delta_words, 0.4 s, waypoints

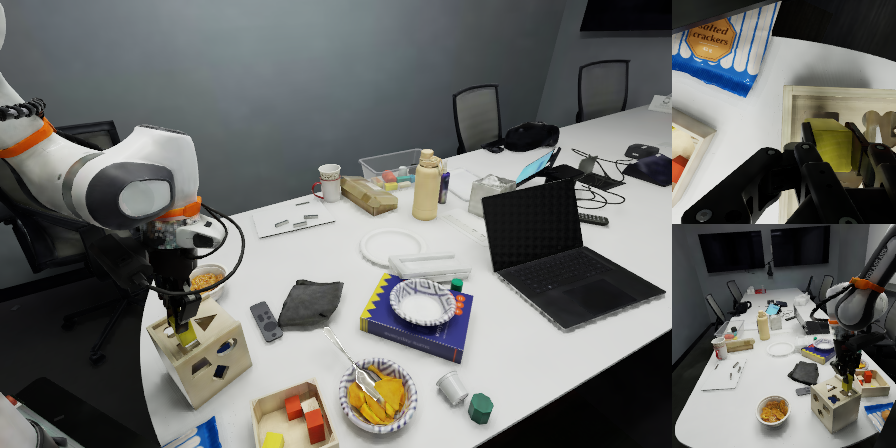R -312 450 422, -17 97 -18, -74 0 67, 28. Camera 649, -3 52 86, 100 5 0

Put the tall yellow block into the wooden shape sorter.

R left 3 down 1 away 4 tipaway 0 close 28
